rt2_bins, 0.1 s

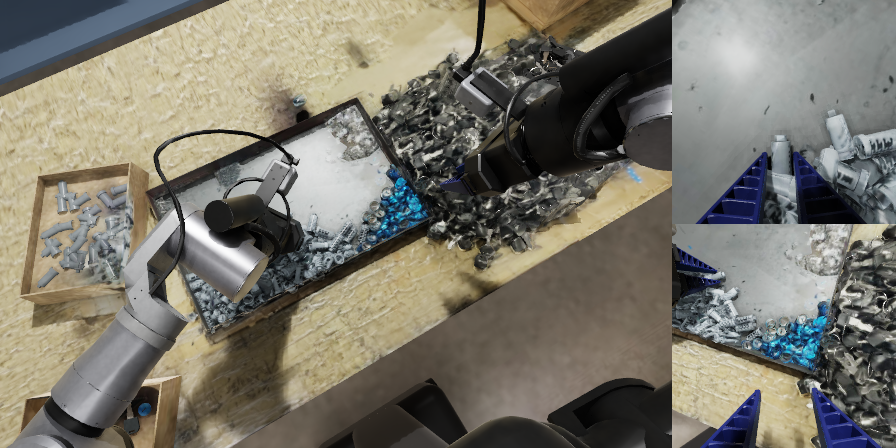R 359 -262 202, 36 32 -88, 28 -93 -23, 40. L 479 -38 18, 27 -42 -87, -84 -54 0, 22. Camera 235 3 757, 25 -15 -96, -50 -87 1

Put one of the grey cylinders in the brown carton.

0 128 128 128 128 128 128 155 128 128 128 128 128 128 207
